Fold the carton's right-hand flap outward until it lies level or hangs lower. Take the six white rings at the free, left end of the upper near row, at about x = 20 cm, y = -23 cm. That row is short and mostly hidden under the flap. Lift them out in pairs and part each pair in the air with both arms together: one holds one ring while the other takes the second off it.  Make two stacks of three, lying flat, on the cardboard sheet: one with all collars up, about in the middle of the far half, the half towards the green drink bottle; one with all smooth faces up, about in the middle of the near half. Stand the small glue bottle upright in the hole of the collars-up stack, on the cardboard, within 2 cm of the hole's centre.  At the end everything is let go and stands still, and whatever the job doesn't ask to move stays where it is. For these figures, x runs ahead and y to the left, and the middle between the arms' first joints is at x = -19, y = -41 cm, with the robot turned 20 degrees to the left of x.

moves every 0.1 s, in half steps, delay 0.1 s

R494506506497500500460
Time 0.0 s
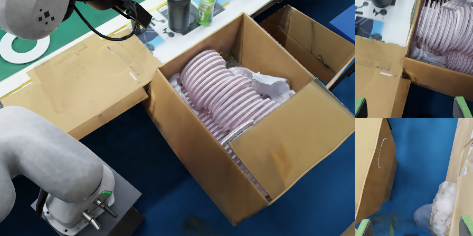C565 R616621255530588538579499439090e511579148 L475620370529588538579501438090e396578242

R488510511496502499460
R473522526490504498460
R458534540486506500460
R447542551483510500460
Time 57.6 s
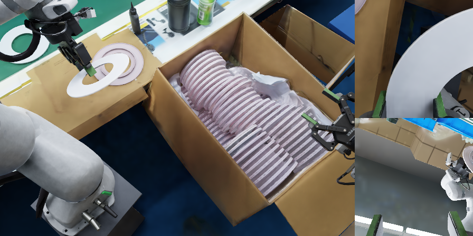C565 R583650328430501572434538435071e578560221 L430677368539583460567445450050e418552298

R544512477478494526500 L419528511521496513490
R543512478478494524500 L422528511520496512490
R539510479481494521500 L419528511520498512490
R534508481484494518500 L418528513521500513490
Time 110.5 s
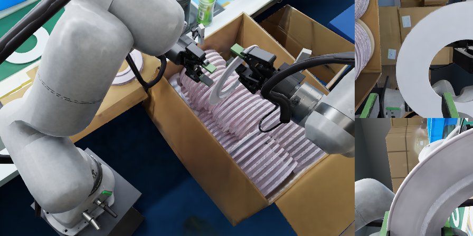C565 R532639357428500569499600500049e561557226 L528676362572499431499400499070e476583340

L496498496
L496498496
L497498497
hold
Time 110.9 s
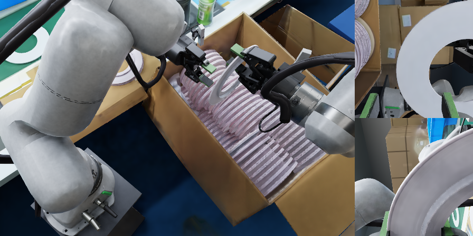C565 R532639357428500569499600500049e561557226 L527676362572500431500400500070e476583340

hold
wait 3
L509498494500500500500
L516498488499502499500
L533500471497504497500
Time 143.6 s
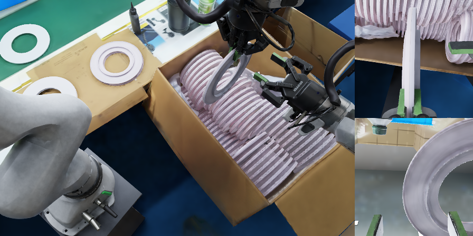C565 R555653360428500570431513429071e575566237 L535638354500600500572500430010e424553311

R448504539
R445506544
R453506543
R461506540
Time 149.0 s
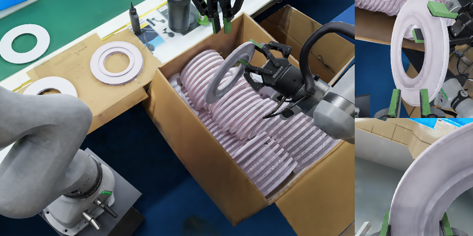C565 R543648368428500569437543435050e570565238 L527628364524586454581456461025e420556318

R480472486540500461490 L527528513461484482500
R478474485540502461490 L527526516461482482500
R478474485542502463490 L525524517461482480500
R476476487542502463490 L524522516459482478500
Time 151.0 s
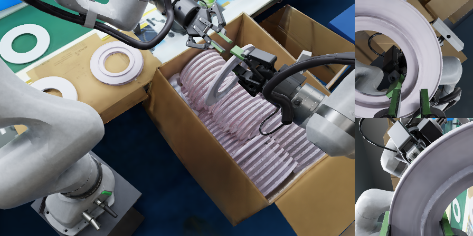C565 R532639355427501569498600496050e560556224 L532645366568503427557435550025e405582351

R494490506509504497490 L519506523493488496500
R494490508507504499490 L519504523497488497500
R494490508507504499490 L517504523499490499500
R494490508507502499490 L517504523499490499500
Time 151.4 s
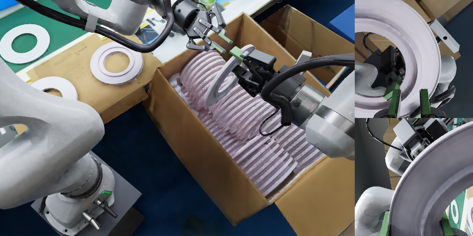C565 R532638355428501569499600498050e560556224 L533645367569501428556436553025e404584352

R496492507 L514504517499492499500
R497496506 L508504511
R501496504 L504502507
R503498503 L501500504
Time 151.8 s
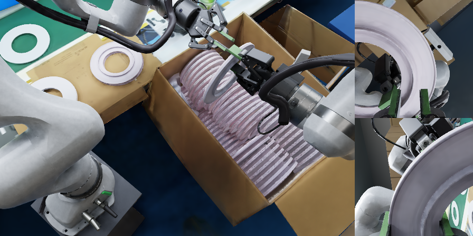C565 R530638355428500569500600500050e559556224 L535645369572500430554437556025e405585352

R503498503
hold
hold
hold
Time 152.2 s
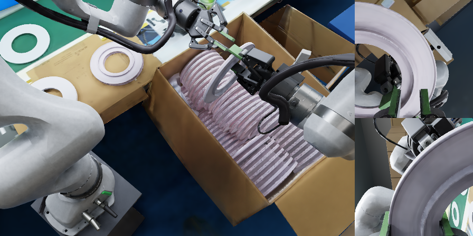C565 R531637355428500570500600500050e559556224 L535645369572500431553436556025e405585352

hold
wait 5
L507498493
L516498485
L530498471
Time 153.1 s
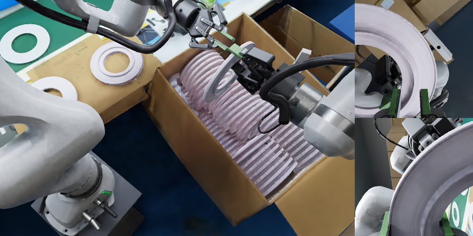C565 R531637356428499569500600501050e559556224 L535645369572500431553436555025e405585353

L543498461
L543500458
L538500458
L523502466
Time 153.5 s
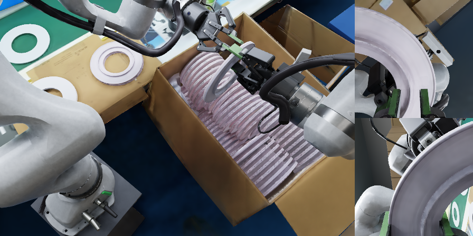C565 R531637356428499569500600501050e559556224 L541645365572499430553436555025e407585353

L513502476
L505502485
L500502489
L499500490
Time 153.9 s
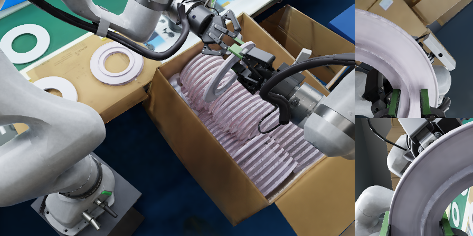C565 R531637356428499570500600501050e559556224 L543645363571500430554436555025e408585354

L499500490
L499500490500498500475
L497498489500500500475
L496498490500500500476
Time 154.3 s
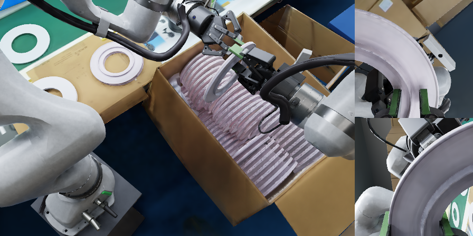C565 R531637356428499570500600501050e559556224 L543645362572500431553436555007e408584353

R494502500 L499496496500500500492
R497502500 L500496494500502500492
L500496494500502500492
L501498496
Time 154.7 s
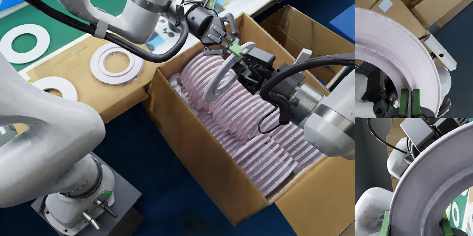C565 R531637356428499570500600501050e559556224 L543645362573500431553436556007e407584353

L501498496
L501498496
L501498496
L499498499
L496498501
R497502500497500500514 L496498501
R497502500497500500510 L496498501
R497502500497500500510 L496498501
L494498503
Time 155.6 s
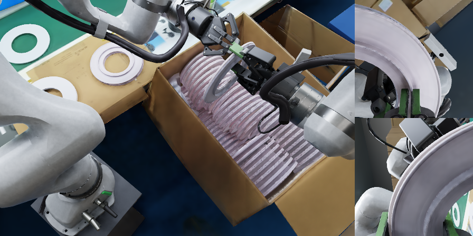C565 R531637356428499569499600500058e559556224 L543645361572500431553436555007e407584353

R506500500 L491504511
R508500500 L493506513
R507500499 L493506513
R507500499 L491506511
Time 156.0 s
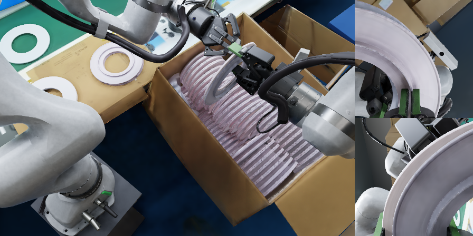C565 R530637356428500569499600499059e559556224 L543644361572500430553436555007e407584353

R506500497 L493504510
R503498497 L496502507
R503498497 L499502504
R503498497
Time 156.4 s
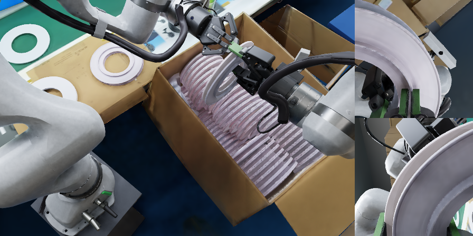C565 R531638356428500570500600499059e559556224 L542645362572500431553436555007e407584353

R503498497 L493502507
R501498496 L484500515
R500498497 L477500525
R499496496 L473500529
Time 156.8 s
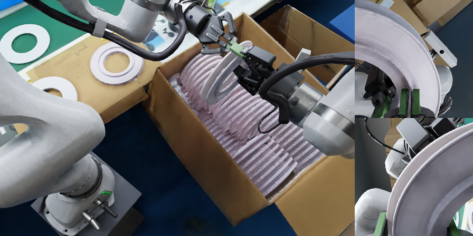C565 R531638356428501570500600499059e559556224 L541645363572500430553436555007e406584353

R499496496 L480498522
R499496496 L488498511
R500496497 L497496503
R500496497
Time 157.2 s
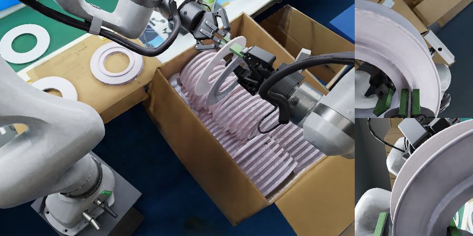C565 R531638356428501570500600499059e559556224 L538645367572501431553436555007e405585353

R500496497503500500460
R500496497503500500460
R500498497503500500460
R500500497501500499460
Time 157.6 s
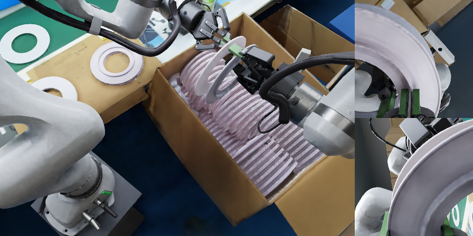C565 R531637356428500569499600500049e559556224 L538645367572500431553436555007e405585353

R500500497501500499460
R500502497501500499460
hold
hold
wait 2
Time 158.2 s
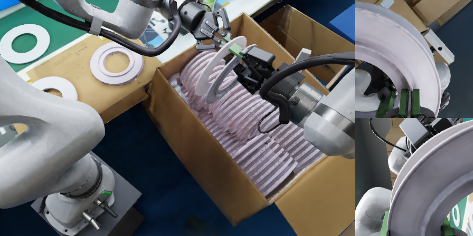C565 R531637356428500569500600500049e559556224 L538645366572500430553436555007e405585353

L491502508503500500492
L481504515506500503492
L457510528514502509492
L437514536524506516492
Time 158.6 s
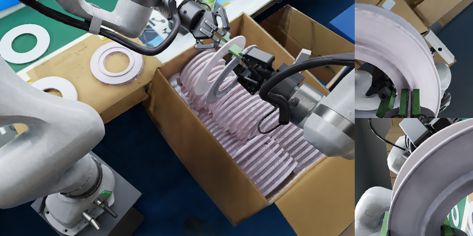C565 R531637356428500569500600500049e559556224 L537645368572502430554435554007e404585352

L420518538534508523492
L413520539539508529492
L410524534545510535492
L409526530547510538492
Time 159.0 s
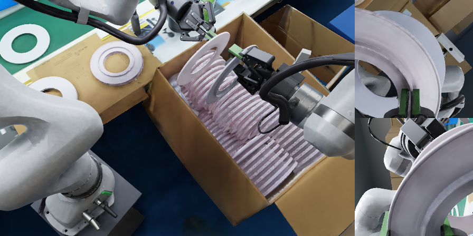C565 R531637356428500569500600500049e559556224 L526648375569516429560432543007e402583349

L410528528550510540492
L410528528550512540492
L409530527550512540492
L406530527549512539492
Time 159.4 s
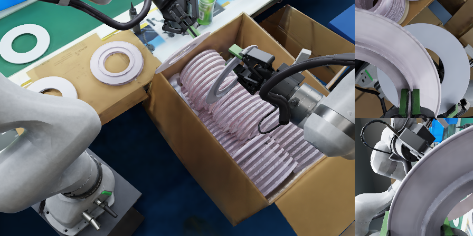C565 R531637356428500569500600500049e559556224 L513651381561542433572435525007e403574341

L405532528549514539492
L403536527549514536492
L406548521545514535492
L411560517543514533492
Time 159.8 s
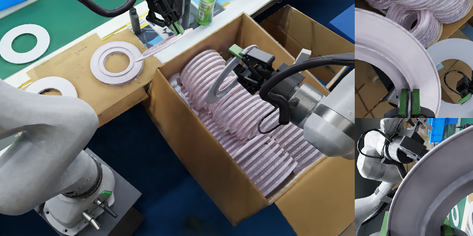C565 R531637356428500569500600500049e559556224 L501654387550565443582444509007e407566332

L415576515539512532492
L418582516538512530492e563456442
L418584516536512529492
L418582516536512529492
